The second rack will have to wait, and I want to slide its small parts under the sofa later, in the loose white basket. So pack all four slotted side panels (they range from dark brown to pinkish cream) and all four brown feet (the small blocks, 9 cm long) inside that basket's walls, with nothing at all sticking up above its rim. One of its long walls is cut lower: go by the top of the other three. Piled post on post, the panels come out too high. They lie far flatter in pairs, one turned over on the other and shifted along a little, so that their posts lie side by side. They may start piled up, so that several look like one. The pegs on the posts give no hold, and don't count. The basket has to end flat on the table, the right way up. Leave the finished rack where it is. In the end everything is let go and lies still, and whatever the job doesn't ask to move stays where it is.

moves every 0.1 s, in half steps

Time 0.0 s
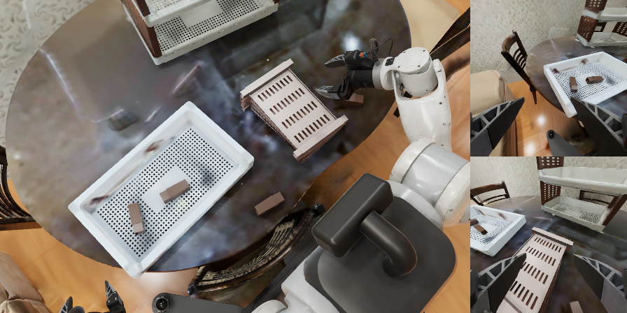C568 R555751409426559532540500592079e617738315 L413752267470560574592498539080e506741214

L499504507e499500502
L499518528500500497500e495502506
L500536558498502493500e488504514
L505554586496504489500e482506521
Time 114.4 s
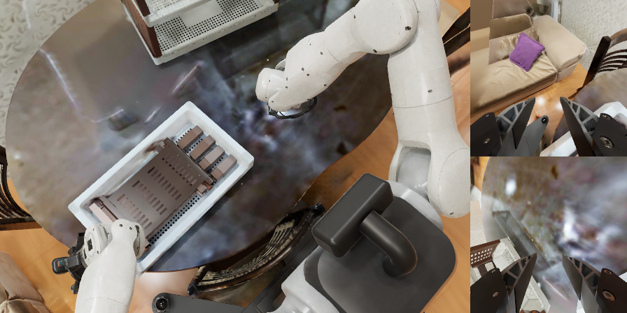C568 R524759407506585553479553418042e562637365 L399759275440579483473500596043e444676216

done
